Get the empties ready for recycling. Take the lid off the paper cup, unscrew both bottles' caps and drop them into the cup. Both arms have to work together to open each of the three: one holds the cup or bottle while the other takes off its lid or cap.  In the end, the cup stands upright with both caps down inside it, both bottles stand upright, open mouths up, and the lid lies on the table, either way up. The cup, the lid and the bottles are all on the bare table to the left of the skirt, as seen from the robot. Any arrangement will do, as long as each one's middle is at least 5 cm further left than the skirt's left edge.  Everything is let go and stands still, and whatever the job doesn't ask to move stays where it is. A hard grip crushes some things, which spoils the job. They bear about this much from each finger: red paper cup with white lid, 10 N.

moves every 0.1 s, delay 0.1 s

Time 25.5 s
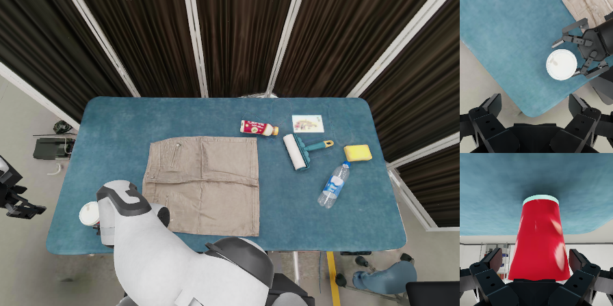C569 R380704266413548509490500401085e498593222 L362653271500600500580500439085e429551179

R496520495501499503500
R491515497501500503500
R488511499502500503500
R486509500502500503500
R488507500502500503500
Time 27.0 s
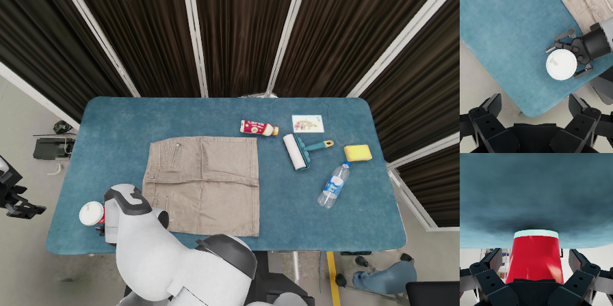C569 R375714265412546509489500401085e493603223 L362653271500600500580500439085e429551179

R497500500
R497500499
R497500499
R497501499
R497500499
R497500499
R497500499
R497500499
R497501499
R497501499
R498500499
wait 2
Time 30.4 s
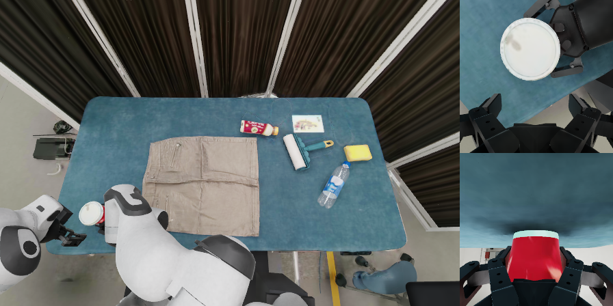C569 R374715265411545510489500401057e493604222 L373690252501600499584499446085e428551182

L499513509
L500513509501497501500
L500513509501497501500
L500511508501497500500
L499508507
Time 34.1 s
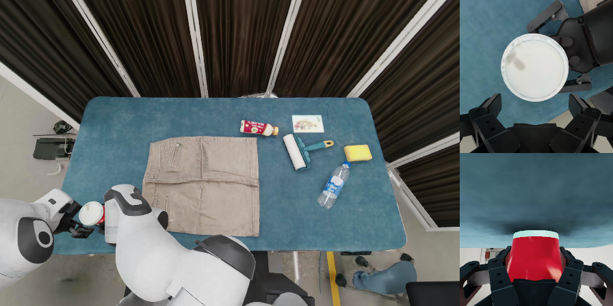C569 R374715265411545510489500401057e493604222 L375695257501600500585499447085e424551191

L508501515
L509501515
L509501515
L509501515
L509501515
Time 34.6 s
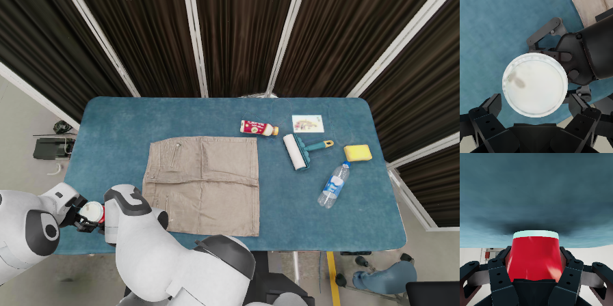C569 R374715265411545510489500401057e493604222 L378695262500600500584499445085e423551194

L509501515
L507501512
L506501510
L503501506
L502500504
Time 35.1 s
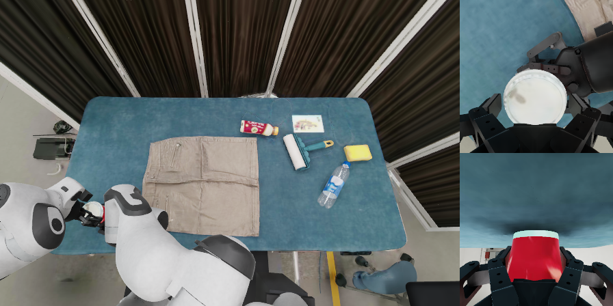C569 R374715265411545510489500401057e493604222 L380695266500600500584499445085e423551196

L501500503
L502500503
L501500501
L500500499
L499500498
L498500496
L498500497
L498500497
L498500497501500500490
L498500497501500500490
L498500497501500500493
L498501496
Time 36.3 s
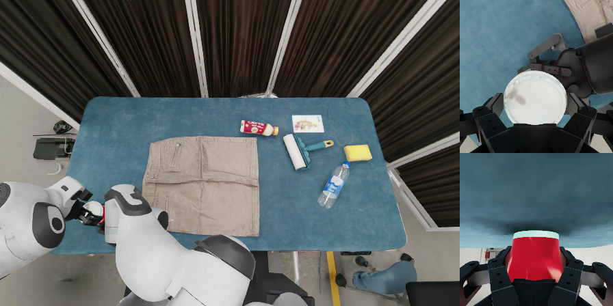C569 R374715265411545510489500401057e493604222 L380695266500600500584500446079e423551196

L498501496
L499501496
L499501496
L499501496
L499501496
L499501496
L499501496
L499501497
L499499496499500501490
L499498496
L499496494495500501490
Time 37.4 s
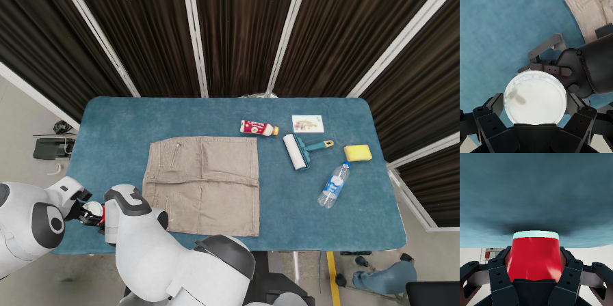C569 R374715265411545510489500401057e493604222 L379695266501600500584499446079e423551196

L499495493492500502490
L499494492489500502490
L498493492488500502490
R501499502 L498493492487500502490
R502499504 L497493492487500502490
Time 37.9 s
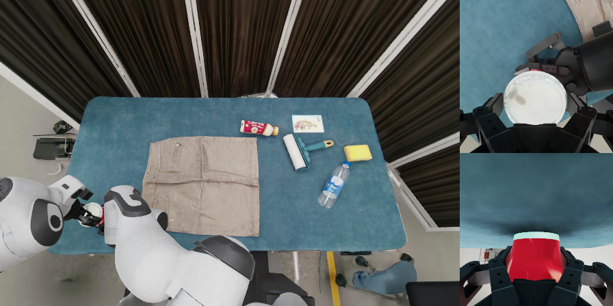C569 R374715264411546509490500401057e492604222 L380694264500600492584496446079e424551196

R502498505 L497493492487500503490
R501498505 L497493491487500503490
R501498506 L497493492491499502490
R502498507 L497491493494499502490
R502498507 L498489495498499501490
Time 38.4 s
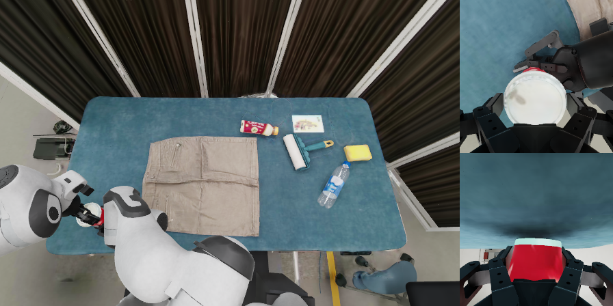C569 R374715263411546509490499401057e492604222 L380692264499599485584492446079e424551197

R502498507 L498486497501499501490
R502498507 L499482499505499500490
R502498507 L500479500509500500490
R501498506 L502477500511500499490
R500498504 L504477498512501499490
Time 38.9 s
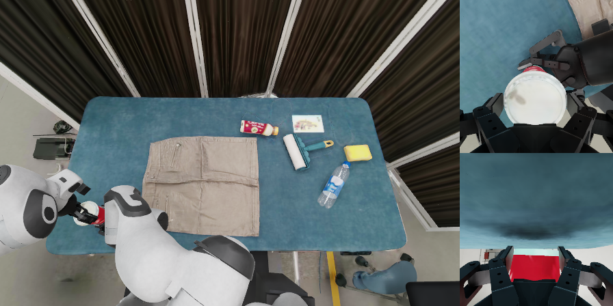C569 R375715264412546509489500401057e493604222 L378689266499600490584495446079e425551194

R499497502 L505479496510501499490
R499497500 L505482496508501499490
R498497500 L505486496506501500490
R498497500 L505490497504501500490
R498497500 L504493498503501500490
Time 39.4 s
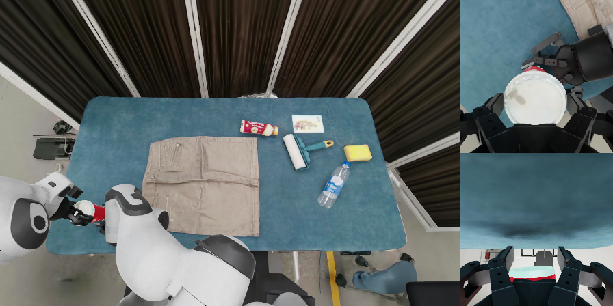C569 R375715265412546510489500401057e493604223 L378684265500600498584499446079e427551187

R498497500 L504495498
R498497500 L503496498
R498497500 L503496498
R498497500 L503496498
R498498500 L503496499
R498498500 L503496499
R499498499 L503496499
L503497499
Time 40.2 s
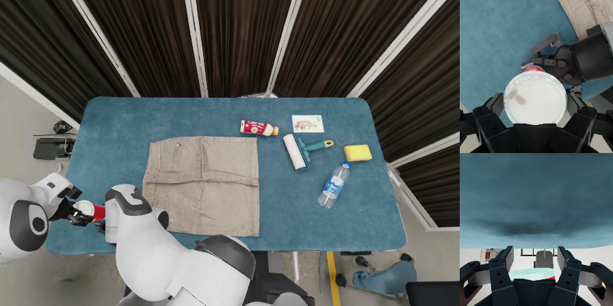C569 R375715265412546510489500401057e493604223 L378684265500600499584499446079e427551185

L503497499
L503497499
L503497499
L502498499
L502498499
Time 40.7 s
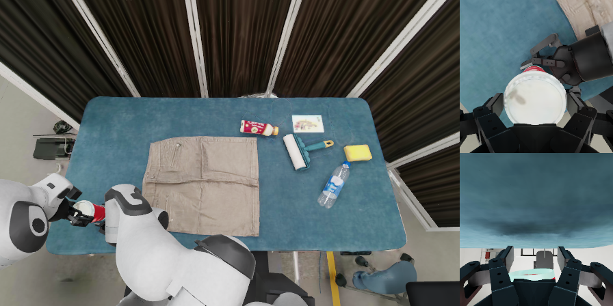C569 R375715265411546510489500401057e493604223 L379683265500600499584500446079e428551184

L502498499
L501498499
L501498500
L501498500
L501498500
L501498500
L501498500
L502498500
L502499500
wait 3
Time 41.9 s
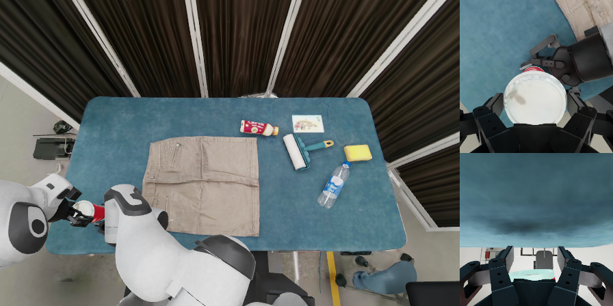C569 R374714265411545510489500401057e493603222 L379683265500600500584500446079e428551184

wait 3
R501501501
R501501501500500499509
R501501501500500499509
R501501501500500499507
R502501502
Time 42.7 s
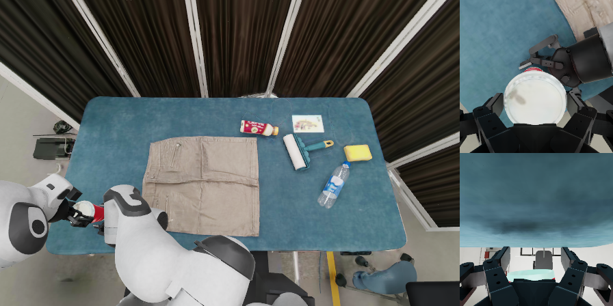C569 R374714264411545509489500401066e493603222 L379683265500600500584500445079e428551184

R502501502
R502501502
R502501502
R502501502
R502501502
R502501502
R501501502
hold
L499501500
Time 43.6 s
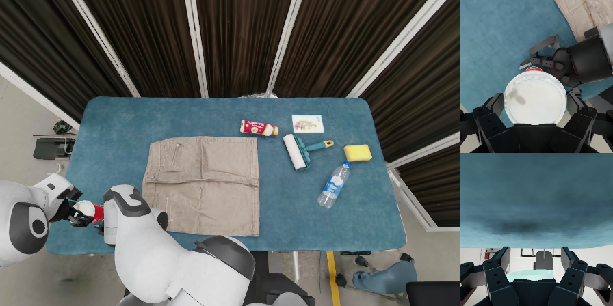C569 R374714264412546510489500401066e493603222 L379683265500600500584500445079e428551184

L499502500
L499506500
L499510500
L500515499
L499518499
L499521499
L498521499
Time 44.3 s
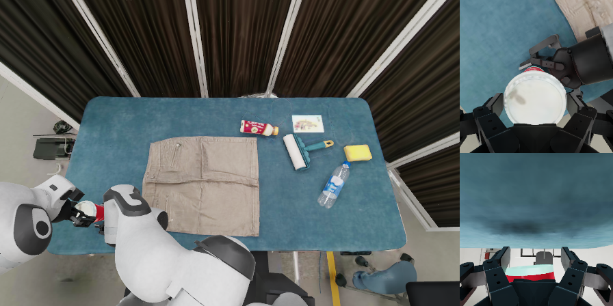C569 R375715265412546510489501401066e493603222 L380686265500600501584501446079e427551185

L497521500
L497520500
L497517500
L497516500
L497515500
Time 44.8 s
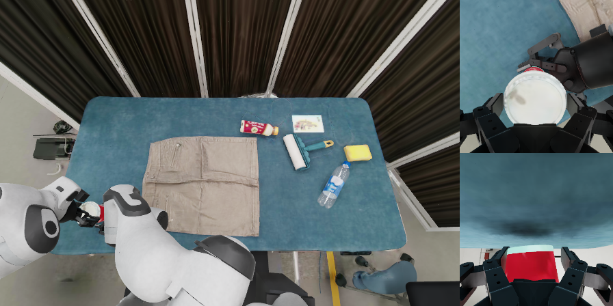C569 R375715265412546509489500401066e493603222 L380690265500600501584501446079e426551190

L497514499
L497514499
L497513499
L497510499
L497508499
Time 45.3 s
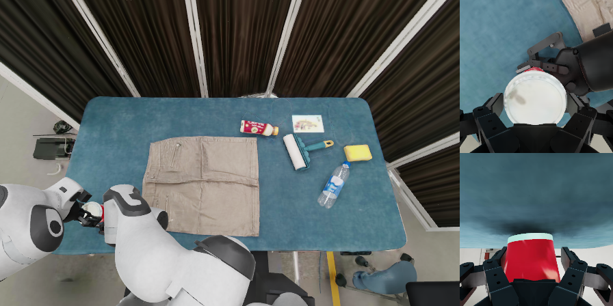C569 R375714265412546510489500401066e493603222 L380693265500600501584501446079e425551193

L497507499
L497506499
L497506499
L497506499
L497506499
L497506499
L497506499
L498506499
L499505499
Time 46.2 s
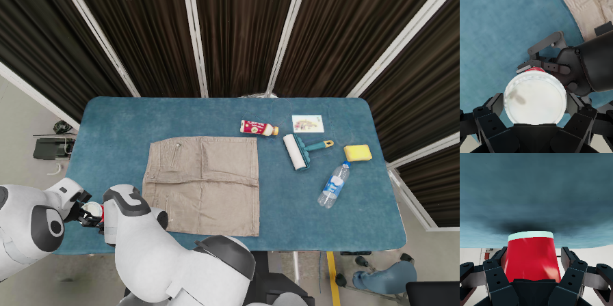C569 R374714265412546510489500401066e493603222 L379694265500600501584501445079e424551194

L499504499
L499504498
L499503498
L498501500
hold
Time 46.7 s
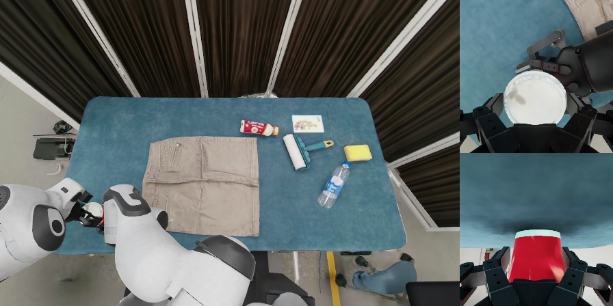C569 R374714265412546509489500401066e493603222 L380695265500600500584500445079e424551195

R500500499
hold
R500500499500500500490
R500500499500500500490
R500500500500500500493
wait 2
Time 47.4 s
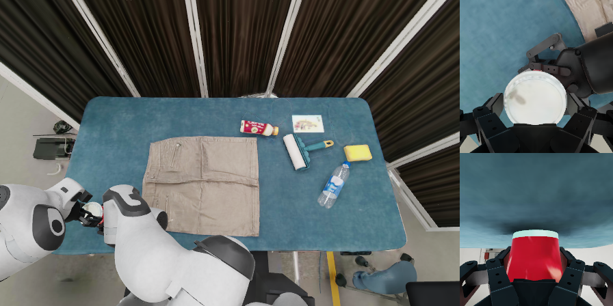C569 R374715264412546509490500401056e493604222 L379695265500600500584500445079e423551195

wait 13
L499499498
L499498498498500500490
L499496496495500500490
L499495495492500501490
L499494494489500501490
L499493493487499502490
L499493492486499502490
L499493490486499503490
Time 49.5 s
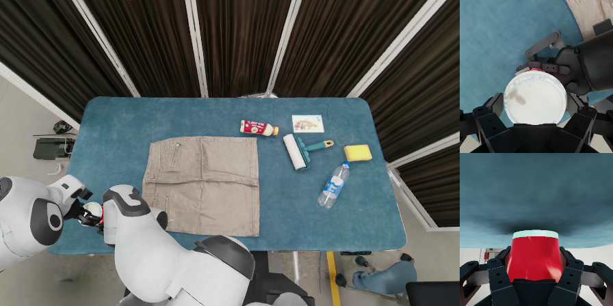C569 R374714264412546509490500401056e493604222 L379694265500600493583496445079e423551197

L499492489487499503490
L499492487488499503490
L499490488491498502490
R502501501 L499488489494498502490
R502502501 L500485491498498501490
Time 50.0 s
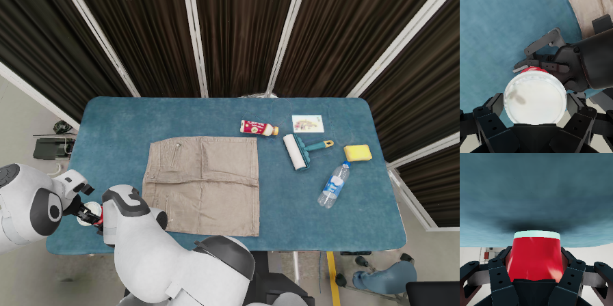C569 R374714264412546509490500401056e493603222 L379693265499599485583492445079e423552199

R502503500 L501482493502498501490
R502503500 L501478496506498501490
R503503500 L501475497509498500490
R503504500 L502476497509498500490
R502505498 L502476496509499500490
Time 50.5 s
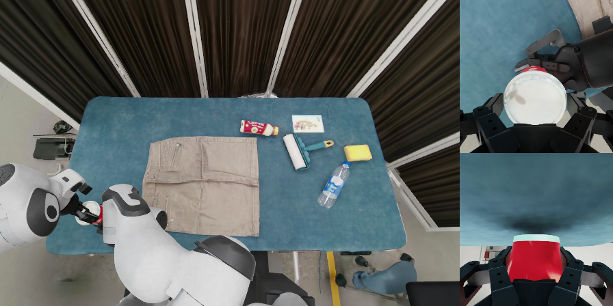C569 R374713265412546510489500401056e493603222 L378691266500599488584494446079e424551196

R502505497 L503477495509499500490
R501505495 L503478496510500500490
R499504494 L504482495508500500490
R498503493 L504484495507500500490
R498503493 L504484495506500500490
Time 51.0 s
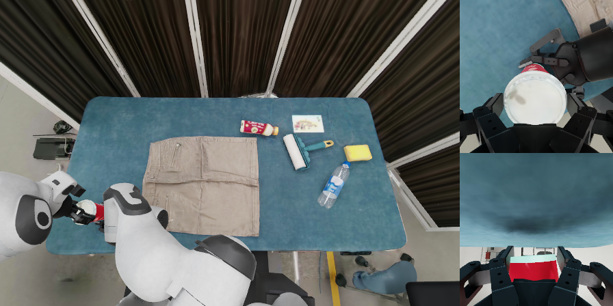C569 R375714266412546510489501401056e493603222 L378686266500600495584497445079e425551190

R498503493 L504486496505500500490
R498503493 L503488497505499500490
R498503493 L503489497504499501490
R498503493 L503490497503499501490
R497502494 L503490498503500501490
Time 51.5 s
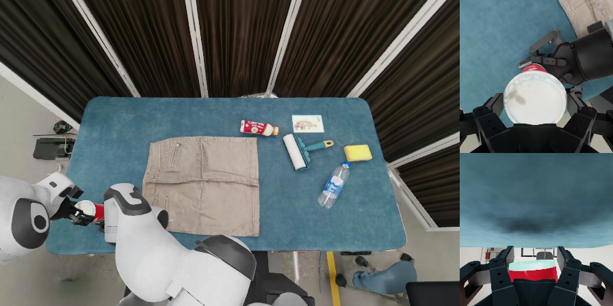C569 R375714266412546510489501401056e493603222 L379686265501600497584498445079e426551188

R497501495 L502490498503500501490
R497501496 L502489499503500501490
R497501496 L502489499503500501490
R497501496 L502489499503500501490
R497500497 L502490499503500501490
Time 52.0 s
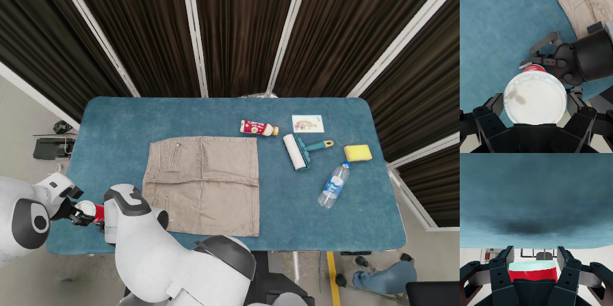C569 R375714265412547510489500401056e493603222 L379685265501600497584498445079e426551187

R497500498 L502490498503499501490
R498500499 L503491498503499501490
R498500500 L503493497
R498500500 L503494497
R498500500 L502495497
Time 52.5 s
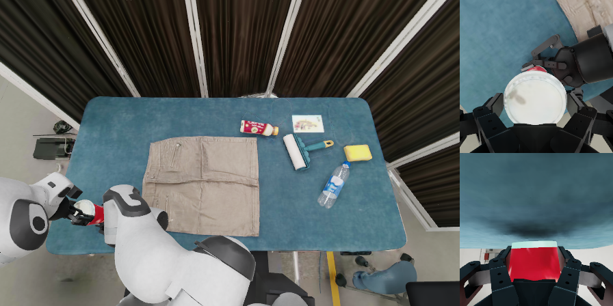C569 R375715265412547509490500401056e493603222 L379684266501600499584499445079e427551186

R498500500 L502495497
R498500500 L502495497
R498500500 L502496498
R498500500 L502497498
L502497498
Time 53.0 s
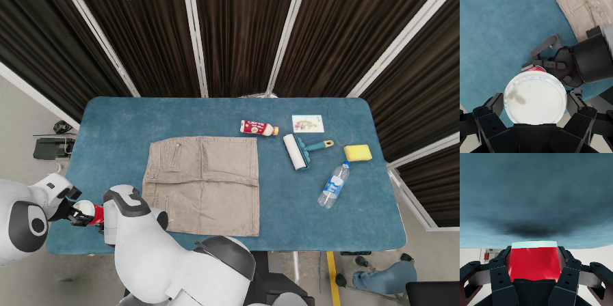C569 R375715264412547509490500401056e493603222 L379684265501600499584499446079e427551185

L501497498
R498500501 L501497499
R498499502 L501497499
R498499502 L501497499
R498499502 L501497499
R498499502500500501529 L499497503
R498499502500500501529 L497497508
R498499502500500501526 L491498519
R498499502500500501517 L485498529
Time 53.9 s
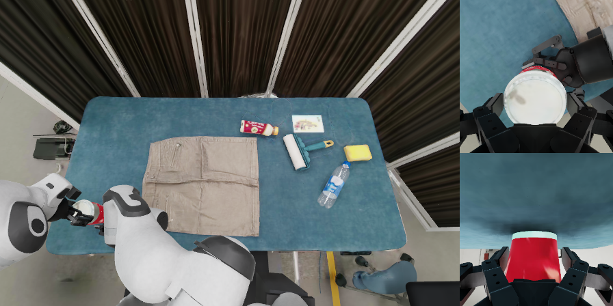C569 R375715264412547509490500401077e493603222 L378683266500600501584500446079e427551186

R503497501500500501509 L479499539
R508494500 L476502546
R520489499 L475506550497502500490
R532483497 L474508551496502500490
R544476495 L474510551496502500490
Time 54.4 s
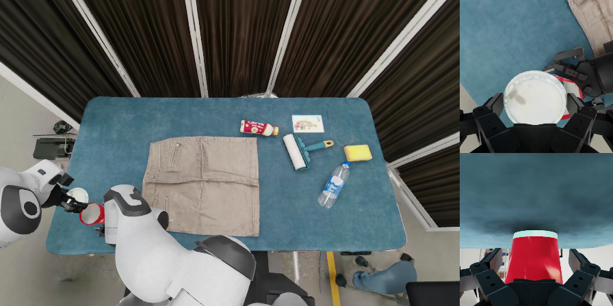C569 R376714265412546509490499401085e494601222 L371681279499600503585502447079e424551195

R551470494501499500500 L474510550496501499490
R555467492501494497500 L475513549496501499490
R557466490502490495500 L476516548496501499490
R558467490501483492500 L478523545496501499490
R559469491500480491500 L480530543496501499490
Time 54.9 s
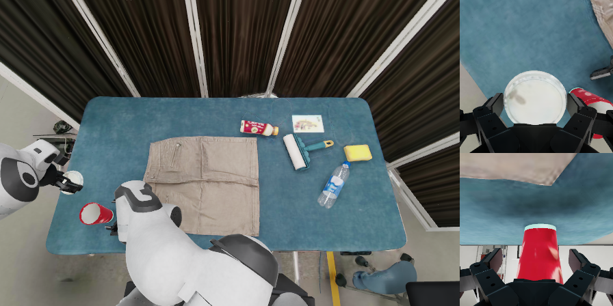C569 R391707265413550503497501400085e502590223 L362683294499600504585503447079e419555211

R559472496500478490500 L484539536496502499490
R558475499500477489500 L487546531496502499490
R557479503501477488500 L490550524497501499490
R556482507501477488500 L492552519
R555485511502477488500 L493550514
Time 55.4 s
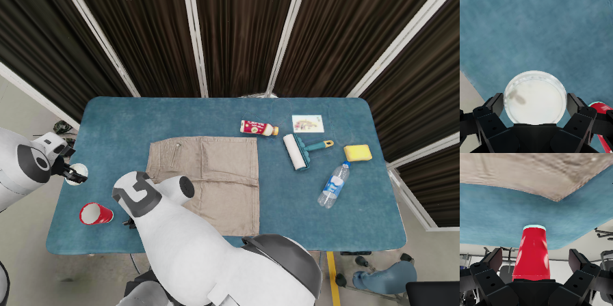C569 R408700269423561481526502403085e512580224 L359696302500600501585501447079e415561226

R554486513502477488500 L494547511
R553487515503477488500 L495541509
R551487517504477488500 L496537509
R548487520505477489500 L497533509
R545486521506477489500 L497531509
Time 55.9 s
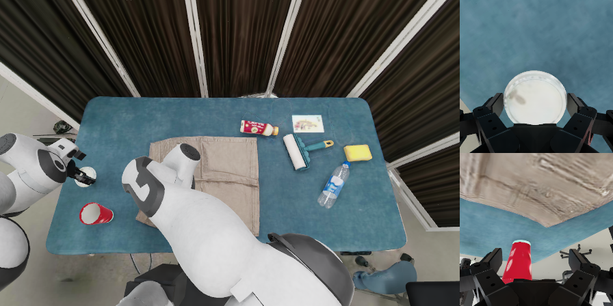C569 R425697277442573464554501416085e517577225 L358709302500600500585500447079e411567235

R544486522506477490500 L498528509
R544486523507477490500 L498526509
R544487524507477491500 L498524508
R544488525508476492500 L498522508
R544489525508475493500 L498519508
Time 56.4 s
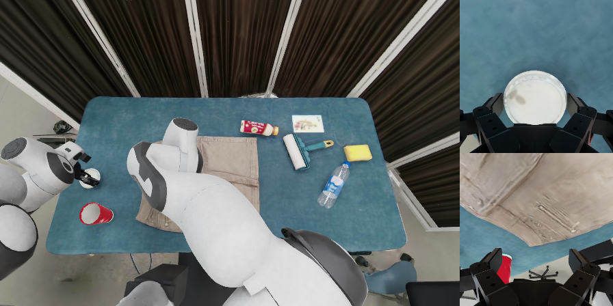C569 R441693286463583458575500434085e519577227 L358715303500600500585501447079e410571239

R544490526509474493500 L498516508
R544491526509474494500 L498513508
R544491526509474494500 L499511508
R544491526509474495500 L499510508
R544491527509474495500 L499509507
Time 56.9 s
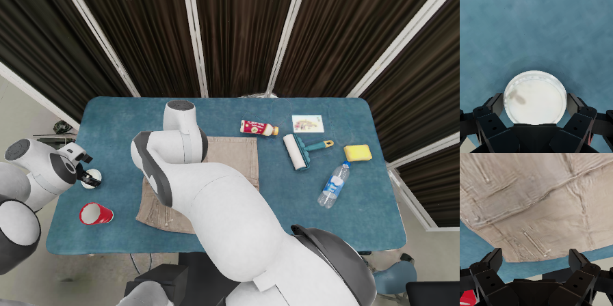C569 R456690296482591461591500459085e521577229 L358717303500600500585500447079e409572240

R544490527510474496500 L499508506500501500514
R545489526510474497500 L499507505500501500506
R545488525510474498500 L499506504500501500506
R546486525511474498500 L500505504
R546485525511475499500 L500497504
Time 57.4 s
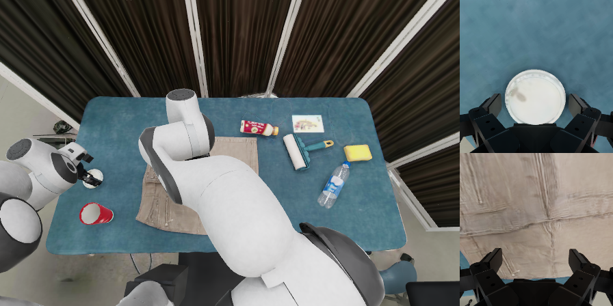C569 R470689307497596471599499489085e523576229 L358718304499600500584501446085e409573240

R545484525512475500500 L500488504
R544486522512476502500 L500474504499503499500
R543487519512476502500 L501460503499505499500
R536489512509481502500 L502459500498506499500
R537489511509480502500 L502457499498512500500
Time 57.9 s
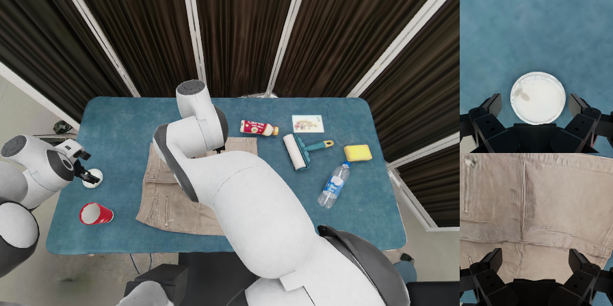C569 R482685317503599483599500514085e527574229 L357713306500600502583501445085e409571239

R539488513510478503500 L503458497497518500500
R544488517512476504500 L505461497497524500500
R547487518512475504500 L505462497497527500500
R549486518512475505500 L505463499497528500500
R548486517511474505500 L506464500497529500500
